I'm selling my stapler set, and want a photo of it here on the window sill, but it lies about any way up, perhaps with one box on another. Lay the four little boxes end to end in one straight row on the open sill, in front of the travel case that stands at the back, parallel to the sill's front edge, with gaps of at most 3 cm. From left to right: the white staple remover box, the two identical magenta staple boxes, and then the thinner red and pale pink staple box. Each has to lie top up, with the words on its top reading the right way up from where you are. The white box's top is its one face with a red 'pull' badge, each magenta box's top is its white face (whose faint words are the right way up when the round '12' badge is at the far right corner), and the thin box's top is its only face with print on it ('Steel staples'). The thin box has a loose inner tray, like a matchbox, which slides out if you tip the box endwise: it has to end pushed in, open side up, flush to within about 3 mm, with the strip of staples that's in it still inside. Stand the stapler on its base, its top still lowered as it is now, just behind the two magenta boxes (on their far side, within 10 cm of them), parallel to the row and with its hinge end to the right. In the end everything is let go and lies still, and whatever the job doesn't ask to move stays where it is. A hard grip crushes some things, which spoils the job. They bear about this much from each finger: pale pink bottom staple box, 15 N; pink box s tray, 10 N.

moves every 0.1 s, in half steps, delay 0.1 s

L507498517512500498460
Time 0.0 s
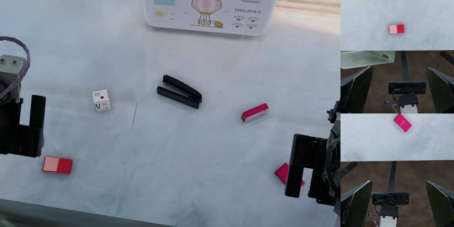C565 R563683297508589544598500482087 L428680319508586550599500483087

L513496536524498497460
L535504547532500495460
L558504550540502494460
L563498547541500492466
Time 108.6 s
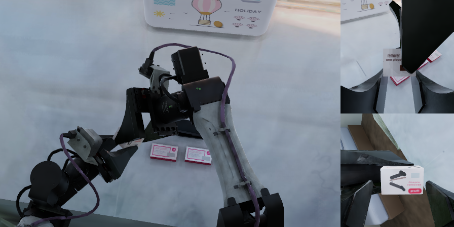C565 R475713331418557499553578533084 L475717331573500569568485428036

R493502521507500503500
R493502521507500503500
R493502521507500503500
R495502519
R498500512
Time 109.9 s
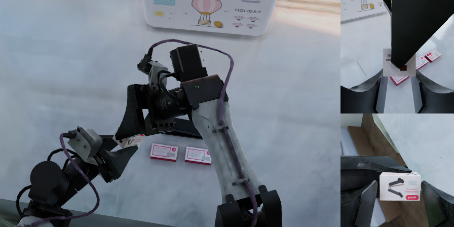C565 R474713334417555501552578535060 L475717331572500569568485428036

R501500494498500500460
R501500494498500500460
R501500496498500500460
R501500496 L502504498498500500518
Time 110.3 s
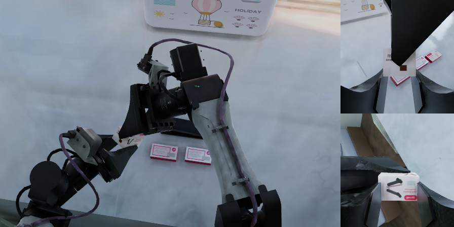C565 R474713334417556501552577535051 L475716331572500569568485428036

R499500496 L502502498498500500518
R501500496 L502504498498500500516
R501500496
R501502496 L500496500
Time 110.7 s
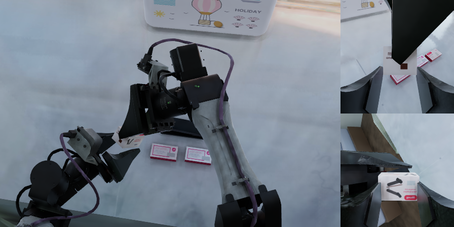C565 R474713334417555501552578535051 L475717331572501569568484429052

R501502496 L500496500
R501502496 L500496500
L495496495
L488496488502498500500
L474496475504494499500
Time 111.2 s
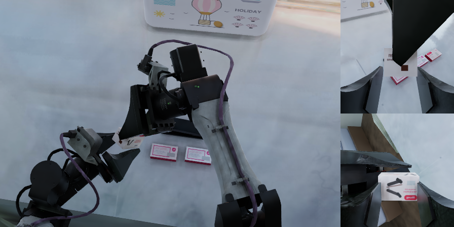C565 R474714334417556501552578535051 L475717331572501569568484429052

R500496500 L456498464506490499500
R501498506503504495490 L434502477504480499500
R502500512507510491490 L419498498504474499500
R502502516508512489490 L423498511504474499500
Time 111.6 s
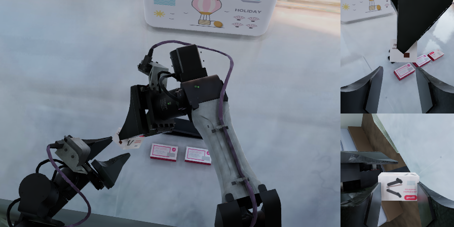C565 R474714333417556500553578533051 L468715328567497574573486433052

R503506518516518484490 L421502515502474500500
R499500522523522478490 L422506517500474500500
R499494522527524478490 L422500519502474500500
R497494535531526475490 L422496517502474500518
